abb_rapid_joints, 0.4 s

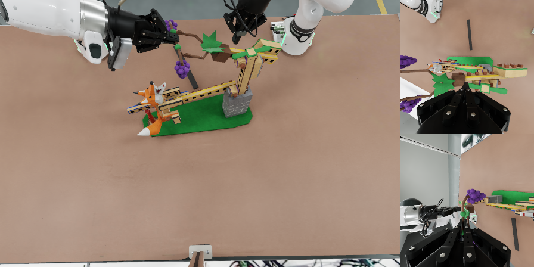R joints 2 -5 27 -103 62 107 2, 414 -41 543, -20 82 -53, 10 -53 -84, 7. L joints -51 -16 5 -110 -5 108 121, 360 136 475, 7 -24 -97, -24 94 -25, 1. Camera 867 30 1046, -34 -1 -94, 2 100 -2
T_ROB_R: MoveAbsJ [2.1,-5.3,27.1,-102.9,61.7,107.4,2.3], vmax, fine, tool0;
T_ROB_R: g_MoveTo 6.6;
T_ROB_L: MoveAbsJ [-51.2,-15.7,4.7,-110.3,-5.2,107.6,120.6], vmax, fine, tool0;
T_ROB_L: g_MoveTo 0.8;

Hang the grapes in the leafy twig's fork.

T_ROB_R: MoveAbsJ [3.1,-5.1,27.0,-102.6,64.3,107.2,0.5], vmax, fine, tool0;
T_ROB_R: g_MoveTo 0.0;
T_ROB_L: g_MoveTo 0.0;
